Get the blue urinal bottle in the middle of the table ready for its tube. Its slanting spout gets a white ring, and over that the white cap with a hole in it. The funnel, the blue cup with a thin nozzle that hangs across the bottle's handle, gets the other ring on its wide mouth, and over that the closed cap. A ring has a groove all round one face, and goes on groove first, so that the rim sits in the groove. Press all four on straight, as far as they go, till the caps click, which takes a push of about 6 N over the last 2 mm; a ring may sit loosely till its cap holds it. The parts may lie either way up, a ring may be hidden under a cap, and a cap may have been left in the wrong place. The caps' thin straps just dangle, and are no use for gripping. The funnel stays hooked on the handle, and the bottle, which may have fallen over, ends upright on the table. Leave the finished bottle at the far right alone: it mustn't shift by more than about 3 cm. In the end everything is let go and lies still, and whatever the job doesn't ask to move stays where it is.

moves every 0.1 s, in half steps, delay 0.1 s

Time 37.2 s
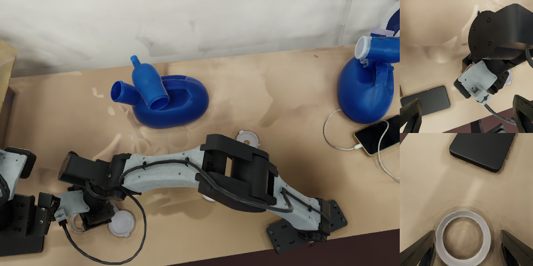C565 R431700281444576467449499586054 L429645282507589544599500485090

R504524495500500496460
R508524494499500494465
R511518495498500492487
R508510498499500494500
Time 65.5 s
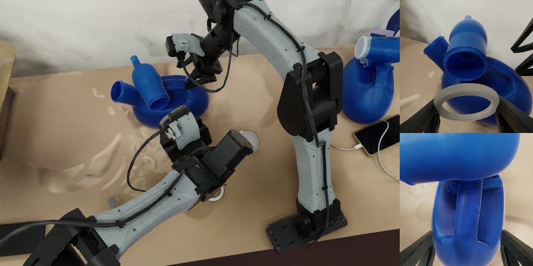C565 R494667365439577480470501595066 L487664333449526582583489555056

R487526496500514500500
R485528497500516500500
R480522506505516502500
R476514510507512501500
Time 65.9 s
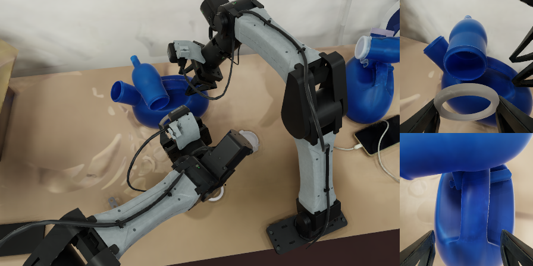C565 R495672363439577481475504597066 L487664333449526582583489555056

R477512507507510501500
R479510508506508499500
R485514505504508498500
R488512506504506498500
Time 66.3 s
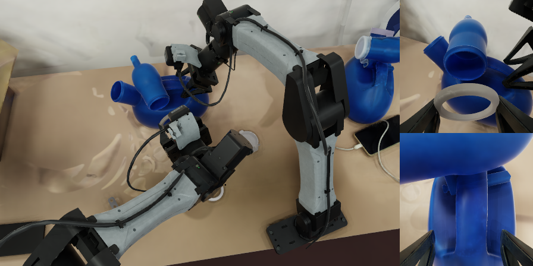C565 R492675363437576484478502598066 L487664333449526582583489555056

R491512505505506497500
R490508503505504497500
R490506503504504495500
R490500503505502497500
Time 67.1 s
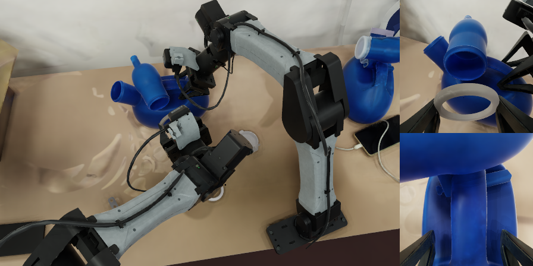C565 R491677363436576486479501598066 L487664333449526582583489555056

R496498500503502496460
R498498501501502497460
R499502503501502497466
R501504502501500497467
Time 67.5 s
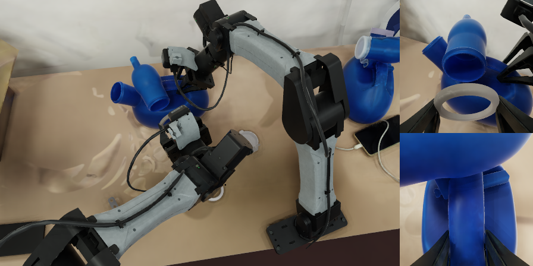C565 R491677363437576487481501598033 L487664333449526582583489555056

R501504502502500499467
R501504502
R501504502
R501504502
R501504502
R501504502
R501504502
R501504502
R501504502
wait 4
L491500509501508502508
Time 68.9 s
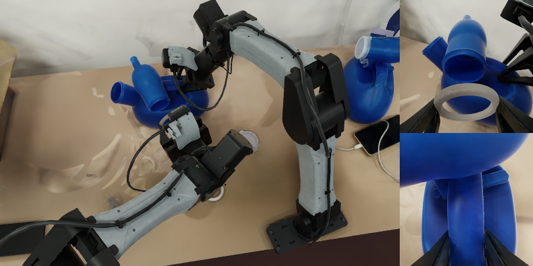C565 R491677363437576487481501598033 L487664333449526582583489555056

L485500514501514502500
L481496521504518503500
L492486529508518498500
L504482529510518497500
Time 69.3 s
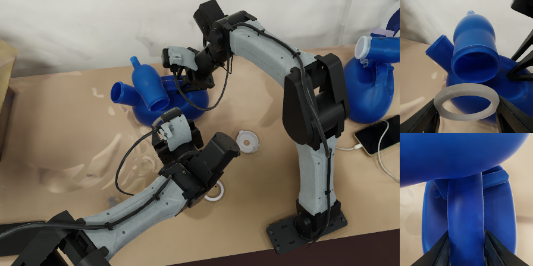C565 R491677363437576487481501598033 L482666333452526584586493551056

L510482529508514498500
L507484528507510496500
L505486527505506497500
L502490521504504498500
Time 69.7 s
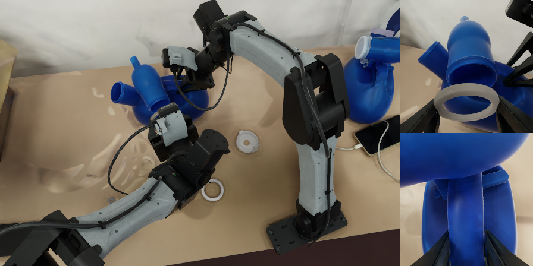C565 R491677363437576487481501598033 L482665336457524587588491546056

L504494516
L507496510
L509496509
L509496509
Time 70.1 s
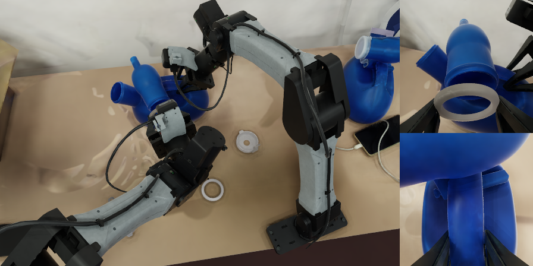C565 R491677363437576487481501598033 L481664338457524587589492546056

L508496507
L506498508
L505498506
L505500504
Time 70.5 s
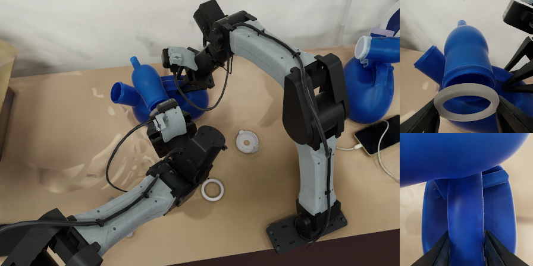C565 R491677363437576487481501598033 L482663338458524588589491545056

L502502504
L502504504
L501506502
L501508502
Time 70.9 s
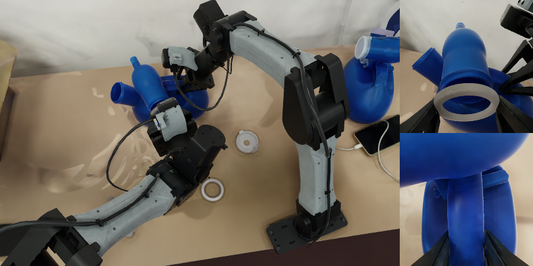C565 R491677363437576487481501598033 L482662339459523588589489544056

L500510500
L500510500
L500508500
L499504498
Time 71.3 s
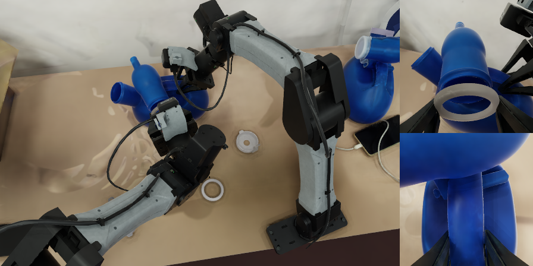C565 R491677363437576487481501598033 L482663339459523588589490545056

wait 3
L497502504
R499502498 L495502507
L494502510
L495500512
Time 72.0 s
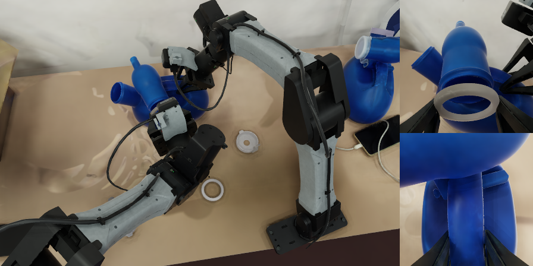C565 R490677363437576487481501598033 L482664339458524588589490545056

L497498511
L499496512
L501496511
R503502496 L499496512
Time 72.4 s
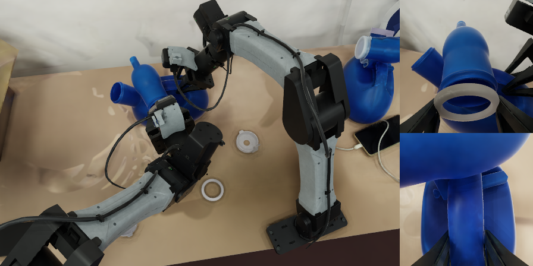C565 R490677363436576487481500598033 L481664340458524588589491545056

R503502496 L497498511
R503500496 L495498512
R503500496 L495500512
R503500496 L493500513
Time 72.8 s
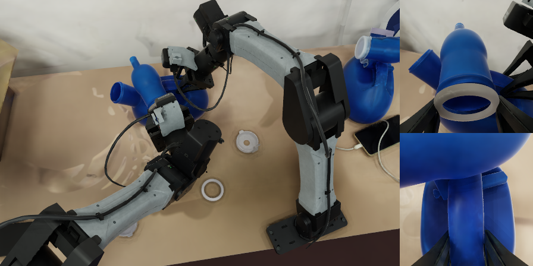C565 R490677363436576488481500598032 L481664342459524588589490545056

R504500495 L496498509
R504500495 L494500510
R503502496 L495500507
R503502496 L496500505
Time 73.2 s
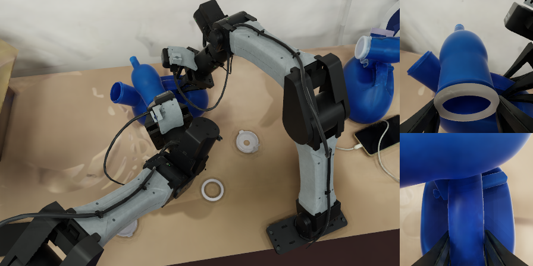C565 R490677364436576488481500598032 L480663343459524588589490544056

R503500496 L497500504
R503500496 L496500505
R503500496 L497500504
R503500496 L497500504
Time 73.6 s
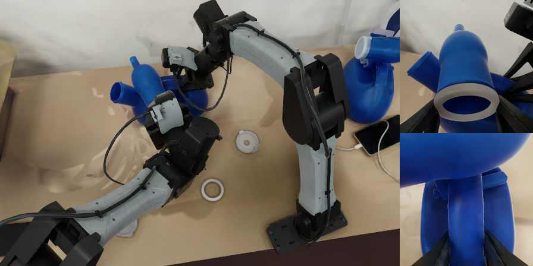C565 R490677364436576488481500598032 L480663343459524588589490544056

R503500496 L497500504
R503500496
R503500496
hold
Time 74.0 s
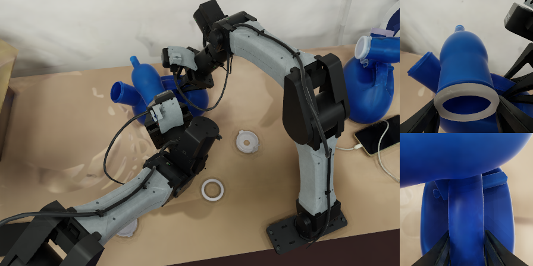C565 R490677364436576488481500598032 L480663343459524588589490544056

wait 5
L500500500500500500528
L500500500500500500528
R501500497499500498534 L504500498500502500517
R501500497497500499534 L513496495
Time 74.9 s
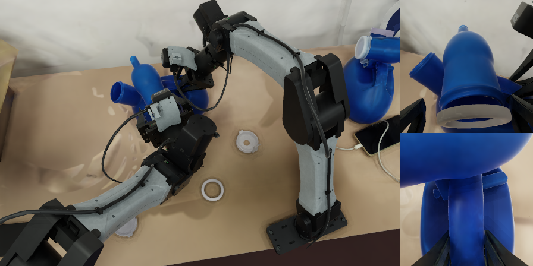C565 R490677364436576488481499598034 L478664344457524587588490546083

R499498498498502501529 L515496495
R491492500496502506500 L511496495
R488488504499502507500 L509496495
R488486506500502509500 L507498496
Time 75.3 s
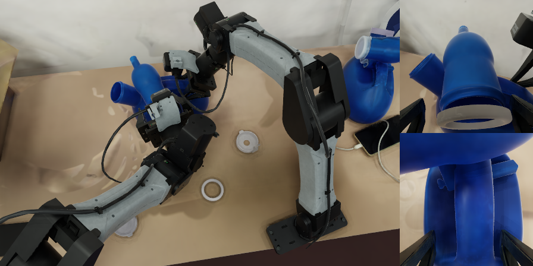C565 R492679362440579487480501598065 L479664344458524587588490546083

R487486505500502509500 L505498497
R487486505499502507500 L515500472
R490490503499502507500 L528502445
R495492503 L524502445
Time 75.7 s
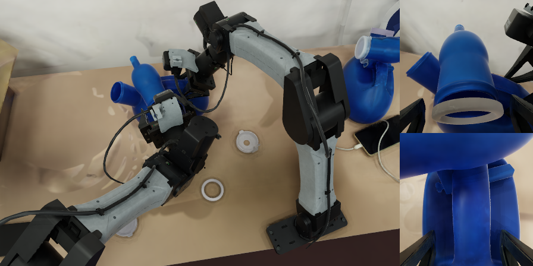C565 R491678363438578487481501598065 L481664343459524588589491544083

R495494503 L490488436493500499500
R498496501 L452472432487502497500
L440466439485502497500
R505474502 L439464441481508494500
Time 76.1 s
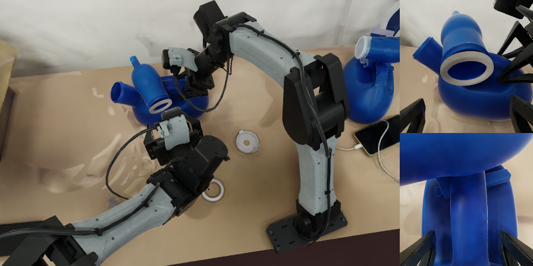C565 R491678363437576487481501598065 L483664332463528589592495539083

R510450502 L435478443473514496500
R513436503 L428496442469516500500
R515426499 L427494441467518501500
R522426495 L431494439467520501500
